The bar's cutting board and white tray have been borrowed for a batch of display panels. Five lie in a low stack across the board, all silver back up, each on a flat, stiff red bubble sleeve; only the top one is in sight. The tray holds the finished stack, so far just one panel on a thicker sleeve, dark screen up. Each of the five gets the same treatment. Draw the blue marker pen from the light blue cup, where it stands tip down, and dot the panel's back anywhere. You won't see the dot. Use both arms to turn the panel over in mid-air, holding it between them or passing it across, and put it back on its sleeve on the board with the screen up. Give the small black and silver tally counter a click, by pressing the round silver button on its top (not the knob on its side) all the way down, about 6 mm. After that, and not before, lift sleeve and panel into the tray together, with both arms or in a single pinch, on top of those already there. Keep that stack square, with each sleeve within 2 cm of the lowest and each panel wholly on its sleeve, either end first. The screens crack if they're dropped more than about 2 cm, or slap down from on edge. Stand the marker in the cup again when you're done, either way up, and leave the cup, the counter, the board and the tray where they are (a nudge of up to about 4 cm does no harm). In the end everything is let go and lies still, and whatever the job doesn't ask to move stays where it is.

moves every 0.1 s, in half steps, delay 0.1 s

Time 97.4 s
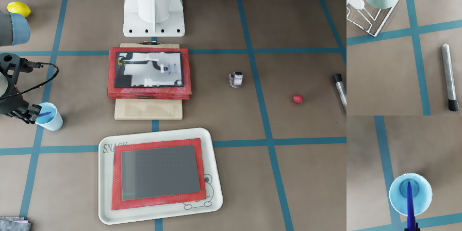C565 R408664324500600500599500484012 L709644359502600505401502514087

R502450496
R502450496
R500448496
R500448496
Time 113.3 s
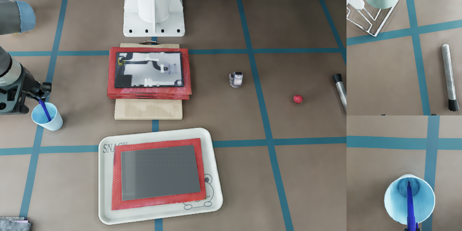C565 R408672345500599515400500496020 L709644359502600505401502514061

R502504502500500500540
R502504502500500500540
R502492502500500500529
R500482502500500500529
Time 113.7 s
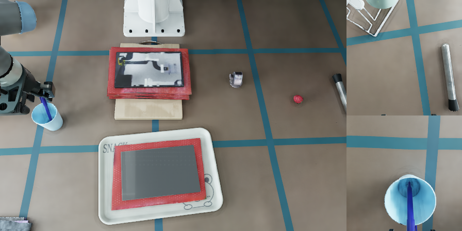C565 R408672345500599515400500496058 L709644359502600505401502514061

R500470500500500500522
R500462500500500500509
R500466498
R500466498
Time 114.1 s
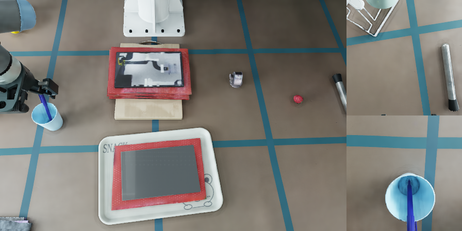C565 R408669345499599515400500496080 L709644359502600505401502514060

R500466498
R500468498
R500468498
R500470498
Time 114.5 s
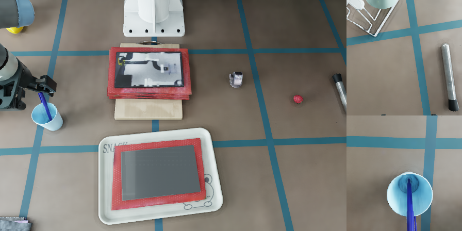C565 R408666345499599515400500496080 L709644359502600505401502514060

R500472498
R500474498
R500476496
R500476496
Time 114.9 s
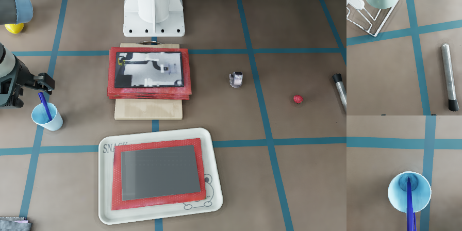C565 R408663345499599515400500496080 L709644359502600505401502514060

R500478496
R500480498
R500482498
R500482498
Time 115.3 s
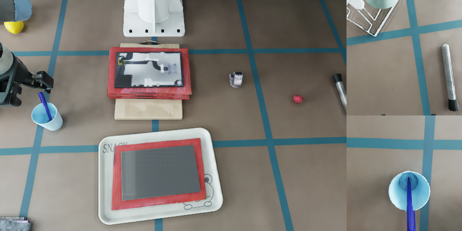C565 R408661345499599515400500496080 L709644359502600505401502514060

R500484498
R500486498
R500486498
R500488498
